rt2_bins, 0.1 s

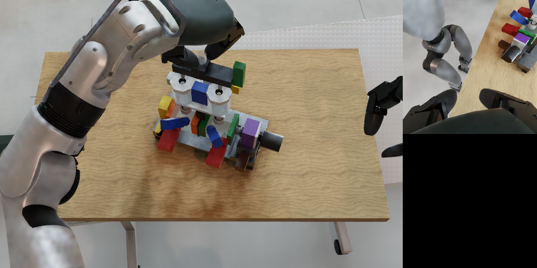R 278 -219 249, -34 59 -73, 92 36 -13, 29, tips -27 59 124, -24 94 121, -53 37 50. L 361 20 327, 3 -1 -100, 43 -90 3, 11, tips 16 72 117, 19 91 115, 49 35 47. Camera 1 3 803, 46 3 -89, 1 -100 -3

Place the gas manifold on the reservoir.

0 128 128 128 128 128 128 161 128 128 128 128 128 128 128 128 128 128 128 127 128 128 128 255 128 128 128 128 128 128 128 128 128
